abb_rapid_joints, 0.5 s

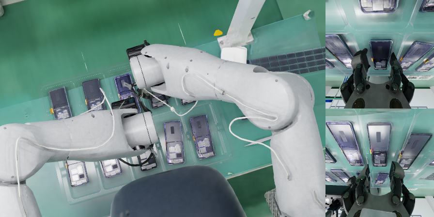R joints 20 -87 -45 -71 62 39 43, 441 -39 47, -1 0 -100, 13 -99 0, 58. L joints -18 -83 42 -100 -95 46 2, 309 36 16, 0 0 -100, 8 -100 0, 59. Camera 180 -2 1202, 18 -4 -98, -21 -98 0
T_ROB_R: MoveAbsJ [19.5,-87.3,-45.1,-71.3,61.8,38.5,43.0], vmax, fine, tool0;
T_ROB_R: g_MoveTo 58.4;
T_ROB_L: MoveAbsJ [-17.8,-82.6,42.2,-99.6,-95.2,45.8,1.7], vmax, fine, tool0;
T_ROB_L: g_MoveTo 59.0;

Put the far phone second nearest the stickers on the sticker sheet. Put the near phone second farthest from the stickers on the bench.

T_ROB_R: MoveAbsJ [19.7,-87.4,-45.3,-71.3,62.0,38.4,42.8], vmax, fine, tool0;
T_ROB_R: g_MoveTo 58.1;
T_ROB_L: MoveAbsJ [-24.4,-78.6,40.3,-106.2,-97.5,48.3,1.2], vmax, fine, tool0;
T_ROB_L: g_MoveTo 58.4;
